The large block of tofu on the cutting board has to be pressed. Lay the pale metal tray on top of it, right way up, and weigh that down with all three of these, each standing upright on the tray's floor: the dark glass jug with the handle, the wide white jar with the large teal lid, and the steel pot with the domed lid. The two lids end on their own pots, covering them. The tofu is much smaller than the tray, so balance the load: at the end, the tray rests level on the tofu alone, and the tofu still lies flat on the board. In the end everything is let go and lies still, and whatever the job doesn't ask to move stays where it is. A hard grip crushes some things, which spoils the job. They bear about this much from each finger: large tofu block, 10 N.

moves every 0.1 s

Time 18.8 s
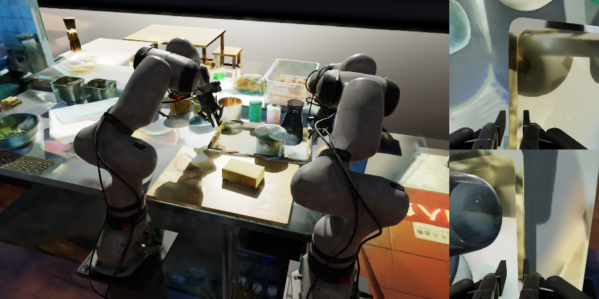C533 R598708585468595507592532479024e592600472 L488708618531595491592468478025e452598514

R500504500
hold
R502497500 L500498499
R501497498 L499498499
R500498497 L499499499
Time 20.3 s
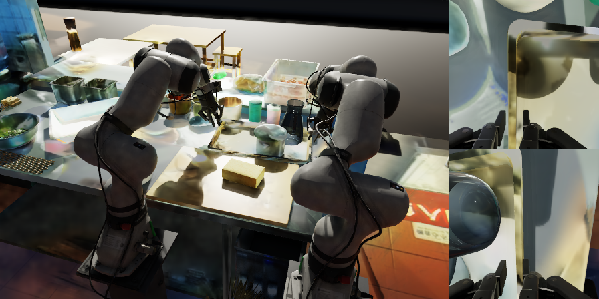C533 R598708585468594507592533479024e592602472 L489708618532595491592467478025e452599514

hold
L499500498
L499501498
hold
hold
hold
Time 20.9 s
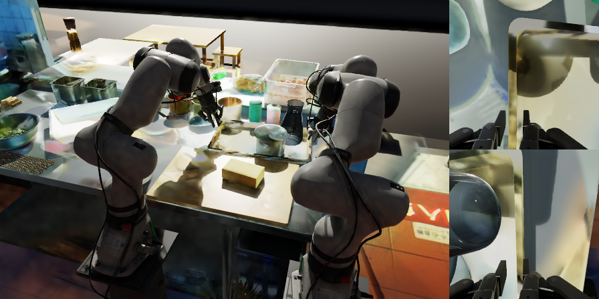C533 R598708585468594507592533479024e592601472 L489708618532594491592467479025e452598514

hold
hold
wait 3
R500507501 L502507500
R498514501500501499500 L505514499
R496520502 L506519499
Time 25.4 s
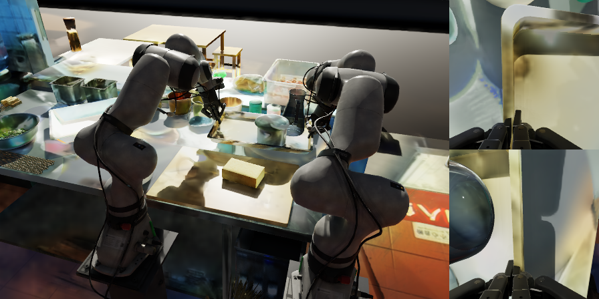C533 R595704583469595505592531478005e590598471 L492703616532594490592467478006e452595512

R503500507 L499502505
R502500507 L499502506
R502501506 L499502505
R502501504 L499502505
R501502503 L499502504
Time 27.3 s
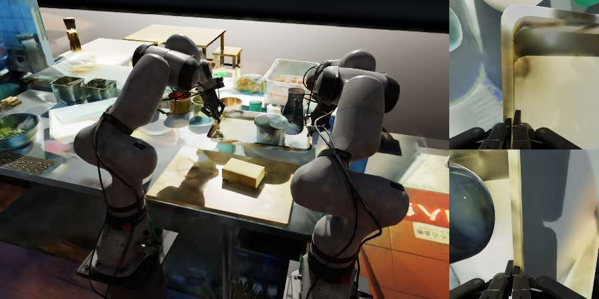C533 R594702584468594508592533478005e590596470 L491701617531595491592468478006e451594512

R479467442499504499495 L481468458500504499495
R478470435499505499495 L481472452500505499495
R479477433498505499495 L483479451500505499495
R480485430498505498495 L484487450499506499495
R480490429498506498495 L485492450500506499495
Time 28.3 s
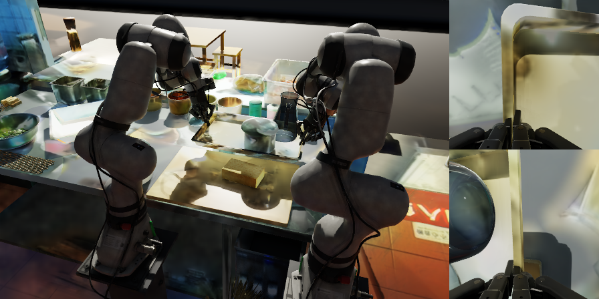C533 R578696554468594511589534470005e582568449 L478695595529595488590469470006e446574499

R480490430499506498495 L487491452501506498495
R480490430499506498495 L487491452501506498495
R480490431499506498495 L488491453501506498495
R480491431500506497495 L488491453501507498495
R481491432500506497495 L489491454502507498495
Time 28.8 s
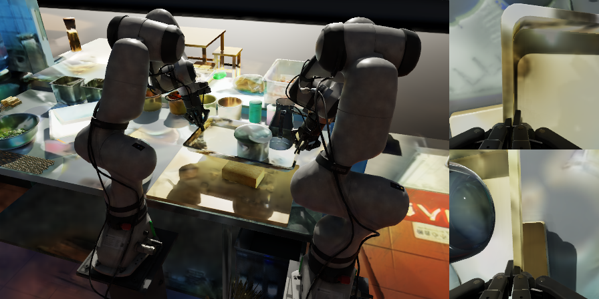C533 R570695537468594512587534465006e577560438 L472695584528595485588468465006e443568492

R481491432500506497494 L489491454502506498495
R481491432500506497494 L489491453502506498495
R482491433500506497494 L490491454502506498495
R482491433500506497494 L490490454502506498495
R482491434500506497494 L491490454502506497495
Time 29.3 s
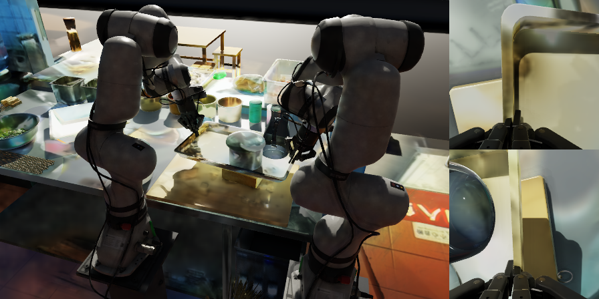C533 R562695520469594513585534460006e571554426 L467695572527595484586469460005e439562486

R483491436500506497494 L492490456502506497495
R484495438501506497494 L493493458502506497495
R485498441501505497494 L494496459502506497495
R492505453501504497494 L497503468502505497495
R498511465501503497494 L501508476502503497495
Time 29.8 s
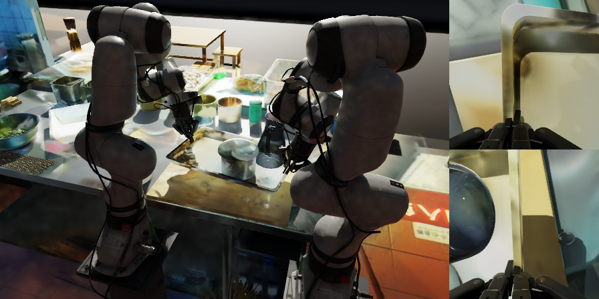C533 R554696505470594514583534456006e566551415 L462696562526595482584469457005e436559480

R503513476501502497494 L504509483502502497495
R507513483501501497494 L507509489502502497496
R509512487 L508508491502501496496
R509512489 L509508493502501496496
R509510489 L508506493502501496496
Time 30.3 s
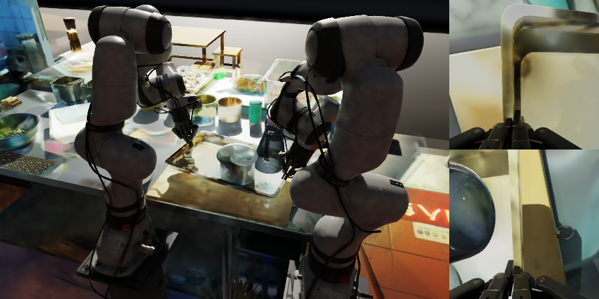C533 R553699502470594515583534456006e566551417 L461700560525595482584470456005e436559481

R508507489 L508504494501501496496
R508504490 L507501495501501496496
R507502490 L507499495501501496496
R507503490 L507499495501501496496
R507503490 L507499495501501496496
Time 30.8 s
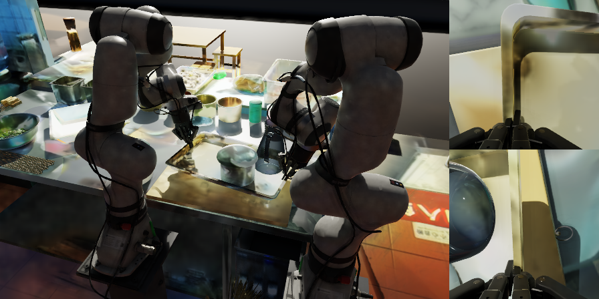C533 R554701502470594515583533456006e566551417 L462701560526595483584469455005e437559481

R507503489500501498520 L507499494501501497522
R506502489500501498520 L506498494501501498522
R510486487499501499520 L501485496500501498520
R508473484498500500510 L496474496500501499511
R507456482498498501500 L489461496498499500500
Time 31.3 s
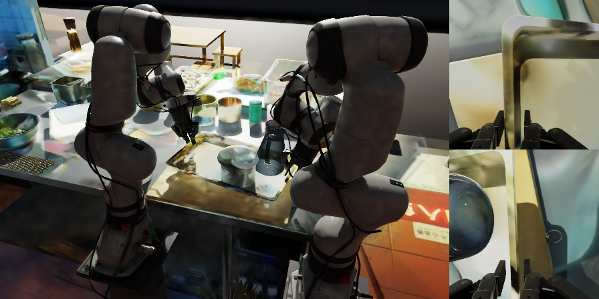C533 R558698502473594518583533456026e565551413 L462699561529595486583468454027e436559480

R507442481497498501500 L483452494496497500500
R505441482498497501500 L479460489493494501500
R503444483498497500500 L478471486491490501500
R501451483498496500500 L479482483489488502500
R500470484496497500500 L485493484490491503500
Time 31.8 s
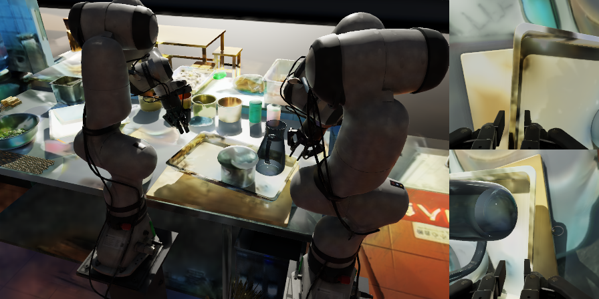C533 R560673500470593522585536463026e560551387 L456684561535593485585462463027e428554472

R501472486496497500500 L485497483490491504500
R502471488495496500500 L485497483489490503500
R502466489496496500500 L482494482488488503500
R502473492495497499500 L485495484490490503500
R498470495497495499500 L484493484490490503500
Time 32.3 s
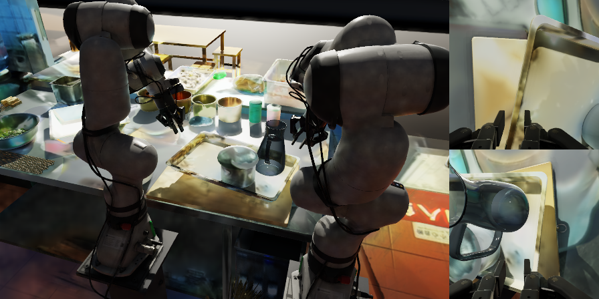C533 R560659498468592523587538469026e558554375 L450682559538591482588459477027e426554471

R495468496497493499500 L484492484490489503500
R492463498498492500500 L482491482489487503500
R494473498497493500500 L486494484490490503500
R484478502499489500500 L484493482489489502500
R474482505500485500500 L482492481488487502500
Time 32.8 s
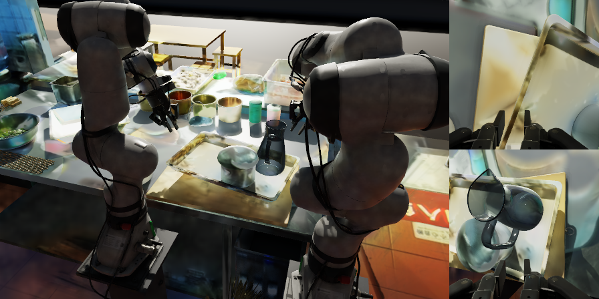C533 R557646499466591525589540479026e557556369 L445678557542589481589456492027e424553469

R472487506500485500500 L483492481488488502500
R464493509501483501500 L481491481488487502500
R459499511502482501500 L480490481487485502500
R460504512502483502500 L482491482488486502500
R458509516502483501500 L481491482488486502500
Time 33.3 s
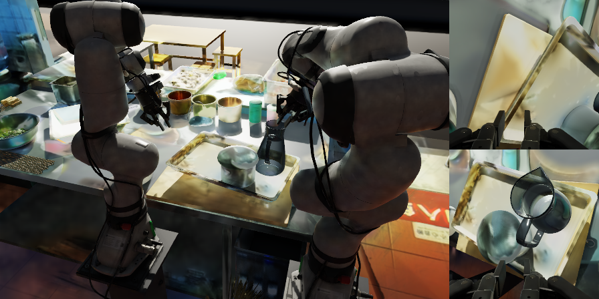C533 R545641501460588525591541501026e560556368 L438675554547586479588454511027e421552467

R456513520503483501500 L480491481487486502500
R457515521503484501500 L482492481487487502500
R455517523503484501540 L480493481487486501540
R453517524504483500540 L478494482487485501540
R455516523503484500540 L479496483487486502540
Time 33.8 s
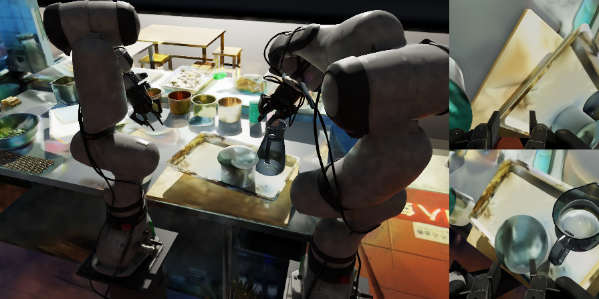C533 R530641505454585526588541523043e564554374 L430671551553582479583454530043e418552465

R453517523503483500540 L478497483487486501540
R451518523504483500540 L478498483487485501540
R453518523503484501531 L480499484487486501534
R451521523503484501521 L478500484487486501525
R449522523504483501511 L478501484487485500516
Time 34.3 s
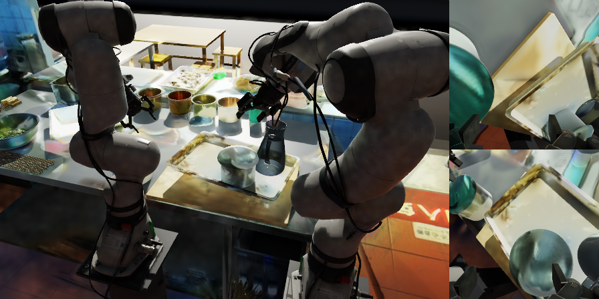C533 R517643510449582525582539541088e565551382 L422670547557580481577456546082e416552464

R450523523504483500500 L478502485487486500508
R448526522504483500500 L478503486487485500500
R447527522504483500500 L478504487486485500500
R447528522504483501500 L478505488486485500500
R446530521504483501500 L478506488486485499500
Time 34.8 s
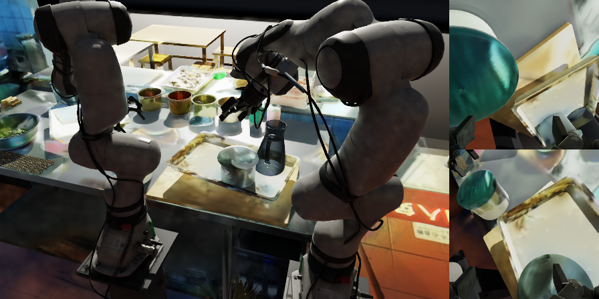C533 R500646515443579522570534563089e564550395 L411670543562577484565460564090e414552464

R445532521504483501500 L477506489486485499500
R444533521504484501500 L476506490486486499500
R443535521504484501500 L476505491485486500500
R442536520504484501500 L476504492485486500500
R442537520504484501500 L476504493485486500500
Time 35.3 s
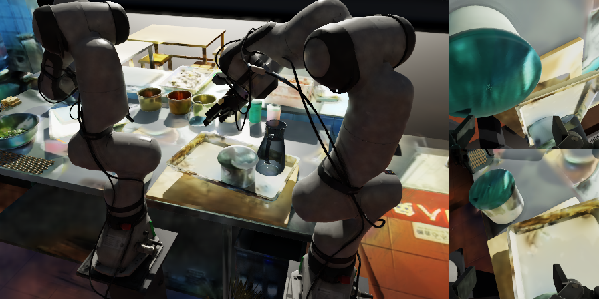C533 R484653520438577518556527578089e561550409 L402671540567573488552465578090e412553466

R454532517502488501500 L482504495488490500500
R454533516502488501500 L482504495488490500500
R453535516503487501500 L481504494487489499500
R447537515504486501500 L478504493486487499500
R455533512502489501500 L482504494487490500500
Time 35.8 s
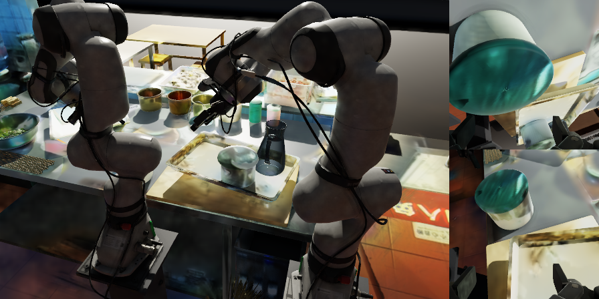C533 R472658524436576514544521587089e557553421 L396671538570571492541469586090e411554468

R453535512502489502500 L480504494487490500500
R452536513502488502500 L480504494487489499500
R447538515503486502500 L477504493486487499500
R455534512502489502500 L482504494487490499500
R453536513502489502500 L482505494487490499500
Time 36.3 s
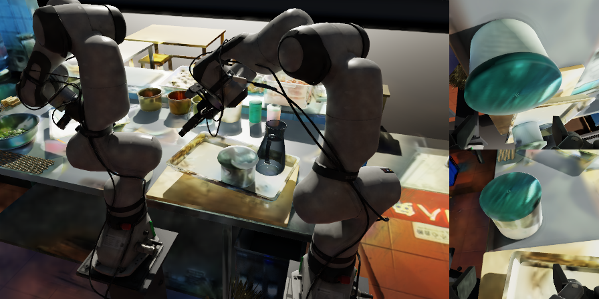C533 R458665527433574510530515594089e552558433 L387672536572570497528476593090e409555471

R452538513503488501500 L482505495487489499500
R447539513503486501500 L480507494486488499500
R455536510502489501500 L484506494487490499500
R454538511502488501500 L488510495487490498500
R453539512503487501500 L492515497487489498500
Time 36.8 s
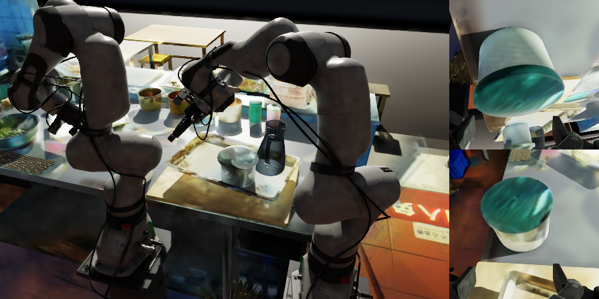C533 R447671530431573506518510598089e547564442 L382673534573568501516482597090e407556473

R450540512504486501500 L494518497486489498500
R456537510502489501500 L495517497487491499500
R459536509501490501500 L498518497488492499500
R464534508501491501500 L499517498488492499500
R466531507501492501500 L500517498489492499500
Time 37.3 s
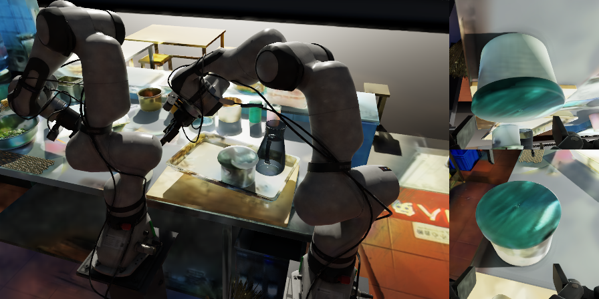C533 R436677534431572502506503600089e542573450 L380677534575567504505488599090e406558477

R469530505500493501500 L501517498490493500500
R472529503499493501500 L501516497491494500500
R476528501499494501500 L501515497491495500500
R478527500498494501500 L501514497491495501500
R480526499498495501500 L500514497492495501500
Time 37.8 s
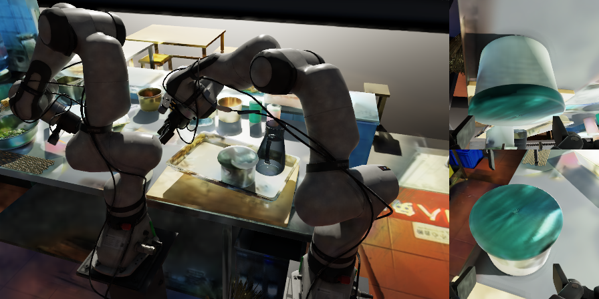C533 R429679536430572500500499600089e539578454 L381680535575565505500492600090e406559480

R480525499498495500500 L501514497492496501500
R480525498498495500500 L501514497492496501500
R483524497497495500500 L501512497492496501500
R486524496496496500500 L501510497493497501500
R489523496496497500500 L501509497493498501500
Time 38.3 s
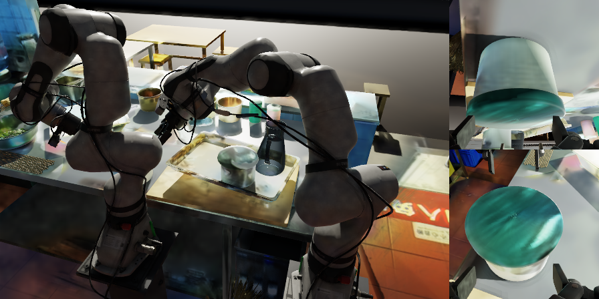C533 R426681537430571500497497600089e537580456 L381682535575565506497494600090e406560481

R490523495496497500500 L500508498494498501500
R491522494496497500500 L500508498494498501500
R491522494496497500500 L500508498494499501500
R492521495496498500500 L501506498496500501500
R494517496496499500500 L501503499
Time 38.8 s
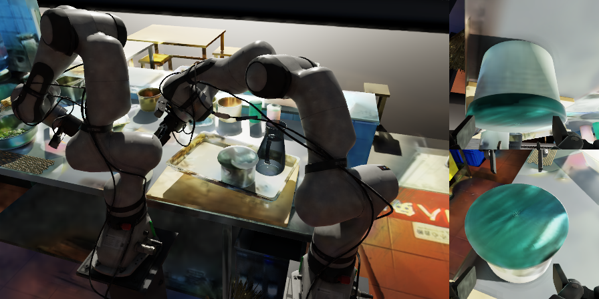C533 R425683536430571498495498600089e536582457 L381684534575566505494498600090e406560482

R496511498 L500501499
R498504499 L499499499
L498498498
R501496499 L498498498
R502496499 L498498498
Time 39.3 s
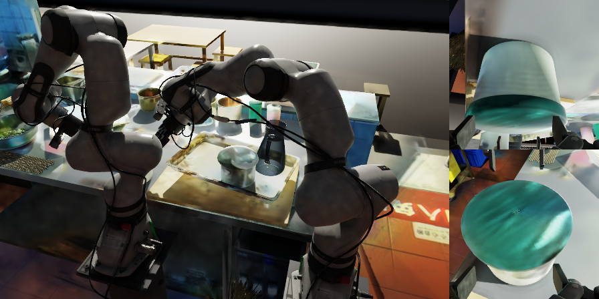C533 R423687536430571496494500600089e535585459 L381684534575566505494499600090e406560483

R503497498 L498498498
R503498498 L499498499
R504498498
R503498498
R503498498
R503499497
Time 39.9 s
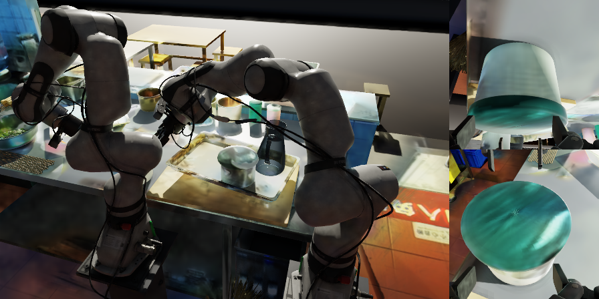C533 R423686537430571496495501600089e536585459 L381684534574567504495500600090e406560483

R503499497
R503500497
R502501497
R502501498
hold
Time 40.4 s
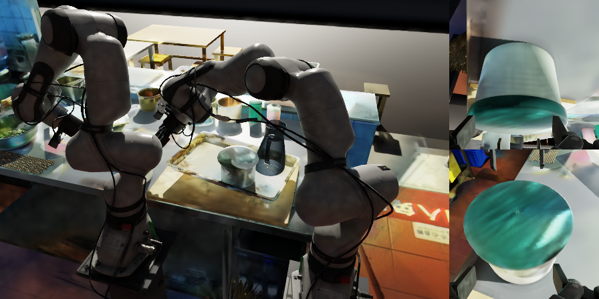C533 R424686536430571495494501600089e536585459 L381684534574567504495499600090e406560483

hold
hold
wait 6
R498514503501499501500 L501515498500498499500
R497528506501497501500 L500530497500497499500
R496528506501497501500 L500530498500497499500
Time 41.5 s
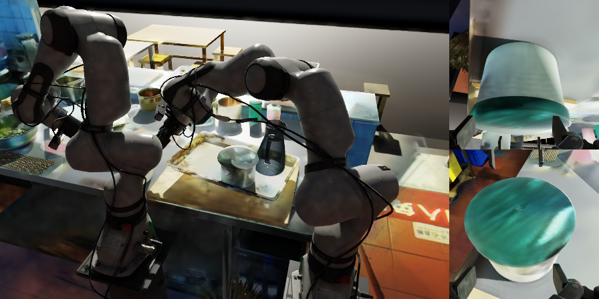C533 R425689535430572494494502600089e536585459 L381685532575566504494501600090e406561483

R492537508502497501500 L502541502501497500500
R486542510502497502500 L503550505502497501500
R483538512503497502500 L504549507502497501500
R479539512503498502500 L508549507502498501500
R476538512503499502500 L511548507503499501500
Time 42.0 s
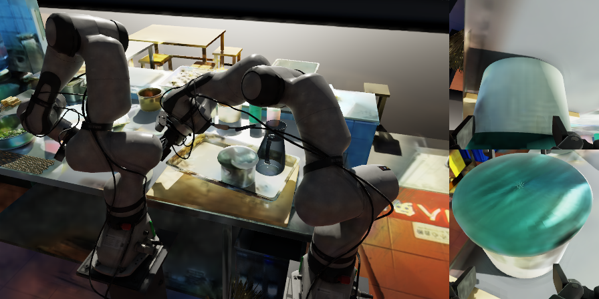C533 R424699534431572491491503600089e534592463 L384696532576565505491503600090e405565490

R476529511503500502500 L510537507503500501500
R477520510504500502500 L508527506503500501500
R476506508504499502500 L509513506503500500500
R476496506503499503500 L513503506504500499500
R478490506503499503500 L515497506504500499500
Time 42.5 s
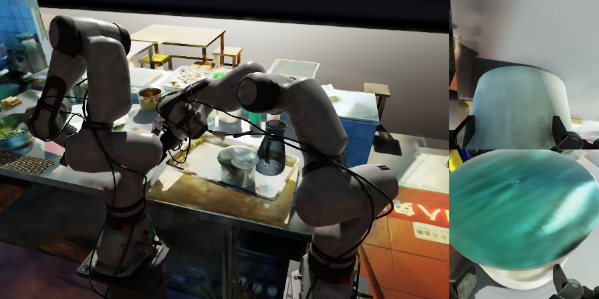C533 R419704535430571492491502600089e532598465 L387702532576565504492503600090e405568493

R479487503502499503500 L517492506504500498500
R478488500502499502500 L520491506503500497500
R477490496 L522491505503501497500
R474488494500499503500 L526490505503501495500
R470486493500499504500 L531488505502501494500
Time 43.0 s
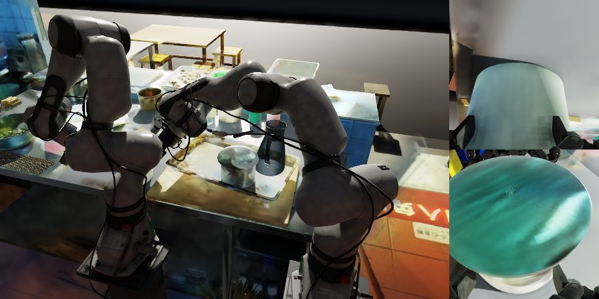C533 R418702537429570493491501600089e532598465 L387701533576565505491502600090e405567492

R467482492500499505500 L534486506503501493500
R464479492500499505500 L538484507503501492500
R461474491500499506500 L540480508503501491500
R459470491500499506500 L543477508503501491500
R459466490500499506500 L543473507503501491500
R460463489499499506500 L543469506502502491500
R460455487499499506500 L543461505502502491500
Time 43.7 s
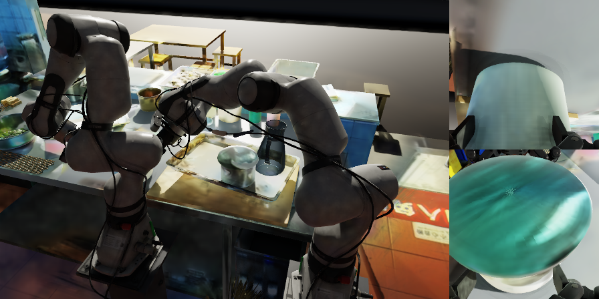C533 R418699538429570494491499600089e532596464 L386698534576565506491500600090e405565490

R460448486498499506500 L543455503501502491500
R461437484498498506500 L543444501501502490500
R463427483497498505500 L544435500501502490500
R464438482497498505500 L546445499501502489500
R471436483498498505500 L553443500501502489500
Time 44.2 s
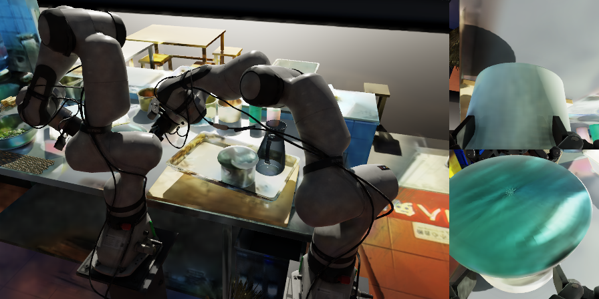C533 R416685539429570494490498599089e533591461 L385684535575566507491500600090e406559479

R477435483497499505500 L559442500501502489500
R477446483497499505500 L558453500500503490500
R487451485497499505500 L569457501500503490500
R483462484497499505500 L565469500500503490500
R492465485497498505500 L573471501500502490500
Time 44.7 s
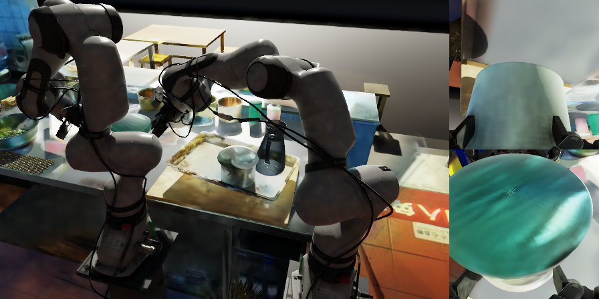C533 R422675540429570494490498599089e538583458 L391673536576565507490500600090e408554467

R489468486497498505500 L570476501500502491500
R496470488498497506500 L578479502500502492500
R488471488498497506500 L569482502501502492500
R493473489498497507500 L575484502501502492500
R490473488499497507500 L572485501501502492500
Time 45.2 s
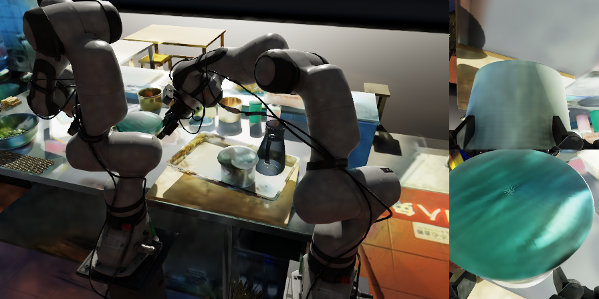C533 R432674541430571493490500599089e542580457 L401671537576565507490501599090e409552460

R497474490499497507500 L579486503501502492500
R488473490499497508500 L570486502502502492500
R493472492499496508500 L575486503502502492500
R490472492499496509500 L571485503502502492500
R496472493499496509500 L578485503502502492500
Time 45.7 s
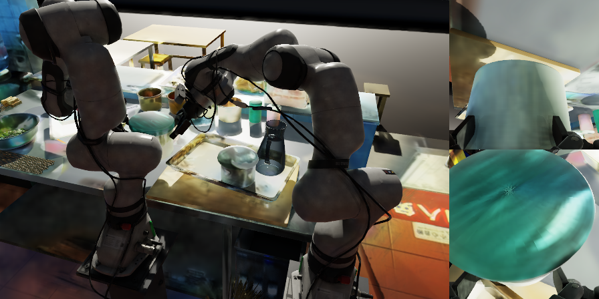C533 R445674542431572491489501599089e548576457 L413670538575565507489502599090e411551453

R502472494500496509500 L583485504502502492500
R492472492500496509500 L573486502502502492500
R487471491500496509500 L567486501502502492500
R489471492499496509500 L569486501502501493500
R495472493499495509500 L575486502502501493500
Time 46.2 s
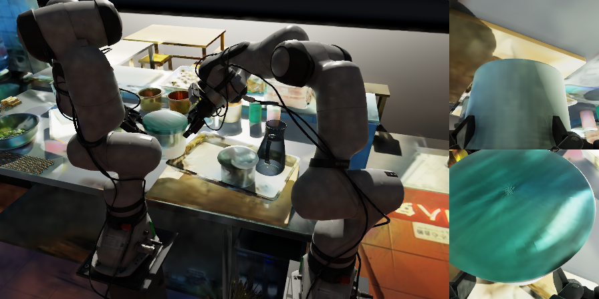C533 R457674544431572491487501599089e553574456 L426670540575565508488502599090e412550449

R496472494499495509500 L576486502502501493500
R500472494499495509500 L580486503501501493500
R502472495499495508500 L581486503501501494500
R497472494499496508500 L576486502501501494500
R499472494499495508500 L577485502501501494500
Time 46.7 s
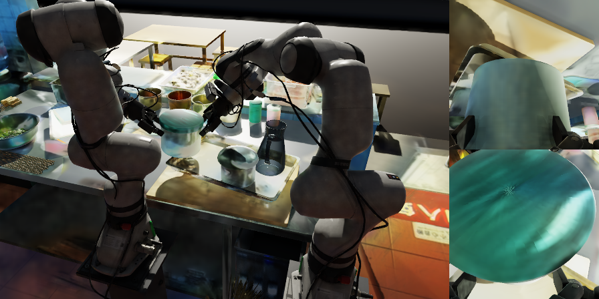C533 R471674547431572489486501599089e559572455 L440670542575565509487501599090e413550446

R500473494499495508500 L579485503501501494500
R496473494499495508500 L574485502501501494500
R498474494499495508500 L577485503501501494500
R500475494499495508500 L578485503501501494500
R496475494499495507500 L574485503501501494500
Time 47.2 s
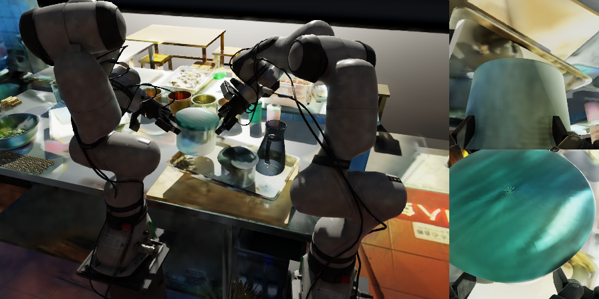C533 R486674549431571489485501599089e564571455 L456669544575565510486501599090e415550445

R498477494499494507500 L576487503501501494500
R499480495499494507500 L577490504501500494500
R492481494499494507500 L571491503501500494500
R483493493498494508500 L562504503500501494500
R473504492498495508500 L553516504500501494500
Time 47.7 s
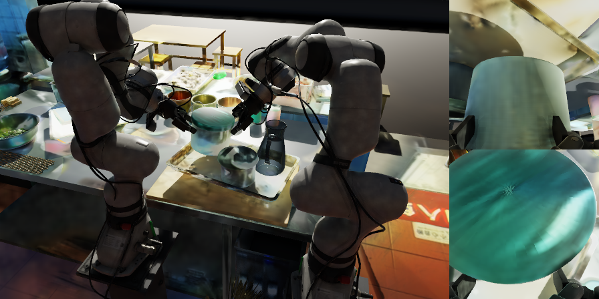C533 R502676551431571488483501599089e569571455 L472669545576564512484500599090e418550447

R466512493498495507500 L542525504500501495500
R462517494499496507500 L535531506500501496500
R459512496500496507500 L531526507501501496500
R459506497500496507500 L529519509502501497500
R458499499501496507500 L529512511502502497500
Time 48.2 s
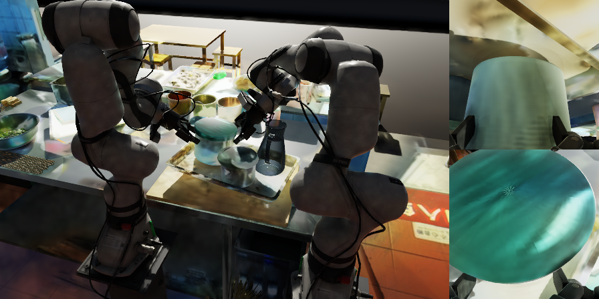C533 R504686549431571486482503598090e570574458 L474680543577563512483502599090e421550456

R458496500501497507500 L529507512503502496500
R467500501501497505500 L523509511502501498500
R476506502501498504500 L515512508501500500500
R488509505502499503500 L504513507501499501500
R502512508503499501500 L493515507502498503500
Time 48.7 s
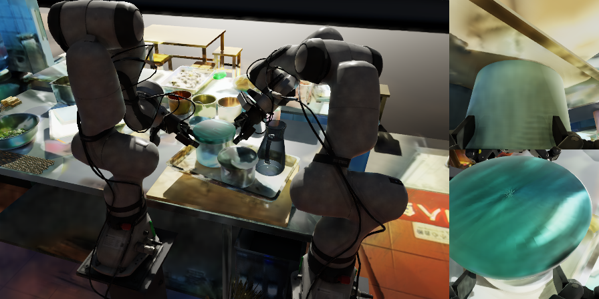C533 R504686550431571486482502598089e570575459 L473684543576564511484502599090e423551460

R511501510 L484503505502498503500
R521490512 L474493503502498503500
R522468512 L472471502502499502500
R520447510 L476450500
R516430508 L482433497
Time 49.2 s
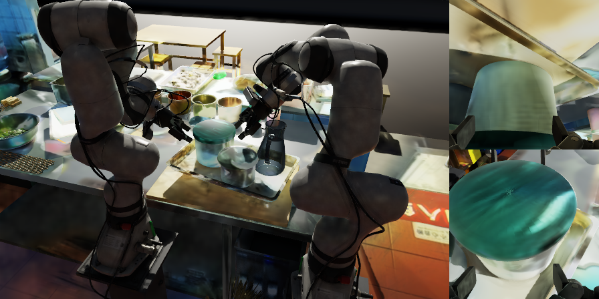C533 R510679552430570487482500598089e572572456 L466676546574566512484500599090e419550452

R513422505 L487425494
R515423504 L485426490
R518428504 L482430488
R514452504 L486455489
R509475505 L492477492
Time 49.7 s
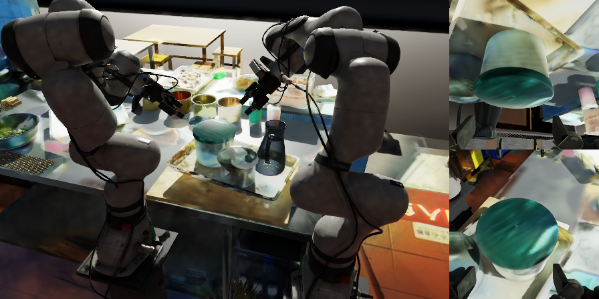C533 R515653553430571488482499598089e573565447 L460650544575565514483498598090e413552429

R503493504 L498495495
R500501504 L501506496
R499502505 L502508498
R499502505 L501507499
R499501506 L501504501
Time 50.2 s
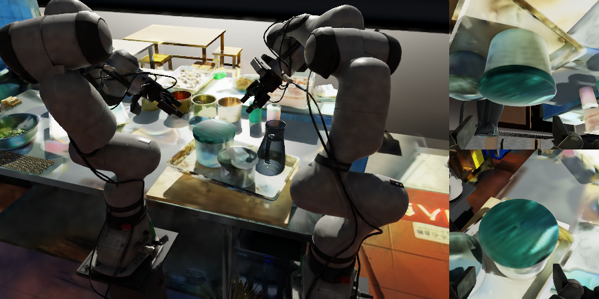C533 R516652552431571488482499598089e573565447 L460650542575565514482499598090e412552426

R499500506 L500502502
R499499506 L500501503
R498499504 L500499503
R498499502 L500498503
L500498504
